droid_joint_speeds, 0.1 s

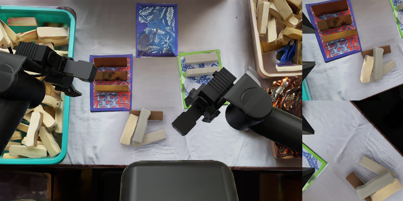R joints -32 -43 64 -118 37 18 89, 309 -107 153, -9 8 -99, 69 73 0, 55. L joints -16 47 -28 -104 -23 13 -89, 384 247 169, -11 -31 -94, -96 27 3, 48. Camera 146 33 1171, 19 0 -98, 0 -100 0

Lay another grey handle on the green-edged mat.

[-0.16, 0.74, 0.71, 0.20, 0.84, 0.00, 0.24, 0.48, -0.03, 0.40, 0.04, 0.30, 0.65, -0.58, 0.15, 0.49]
